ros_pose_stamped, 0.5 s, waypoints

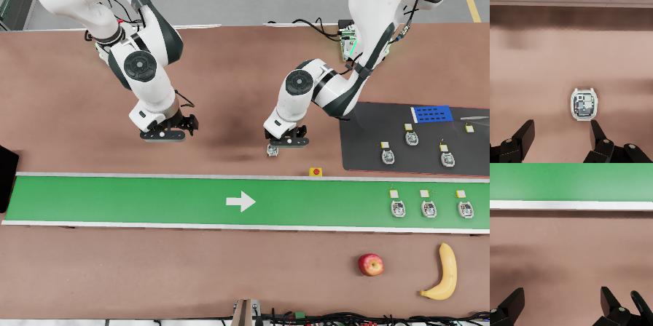R 447 -210 189, -1 -1 -100, 1 -100 1, 89. L 425 145 74, 0 -1 -100, 0 -100 1, 67. Camera 859 22 1055, -33 -1 -94, 0 100 -2
right_pose: {position: {x: 0.4469, y: -0.2097, z: 0.1894}, orientation: {x: 1.000, y: 0.005, z: -0.006, w: 0.006}}
right_gripper: {position: 0.0889}
left_pose: {position: {x: 0.4251, y: 0.1445, z: 0.0742}, orientation: {x: 1.000, y: 0.002, z: 0.002, w: 0.004}}
left_gripper: {position: 0.0669}

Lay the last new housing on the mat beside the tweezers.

right_pose: {position: {x: 0.4531, y: -0.2250, z: 0.2018}, orientation: {x: 1.000, y: 0.012, z: -0.001, w: -0.001}}
right_gripper: {position: 0.0896}
left_pose: {position: {x: 0.4335, y: 0.1161, z: 0.0586}, orientation: {x: 1.000, y: 0.006, z: -0.002, w: 0.002}}
left_gripper: {position: 0.0665}
